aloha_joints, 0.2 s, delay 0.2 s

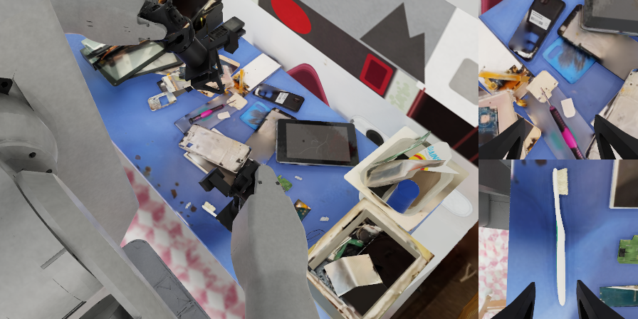R joints -6 -57 46 128 30 -47 72, 293 -159 82, -2 17 -98, 99 11 0, 37. L joints 21 53 -49 -115 64 53 -15, 494 136 117, 38 -36 -85, -64 -77 4, 61. Camera 46 -424 939, 35 38 -86, 74 -67 0
[0.368, 0.931, -0.859, -2.006, 1.122, 0.931, -0.262, 0.68, -0.100, -0.989, 0.802, 2.238, 0.531, -0.826, 1.263, 0.41]

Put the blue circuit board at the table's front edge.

[0.679, 1.041, -1.206, -1.922, 1.300, 0.923, -0.260, 0.68, -0.114, -0.971, 0.818, 2.223, 0.553, -0.807, 1.274, 0.40]
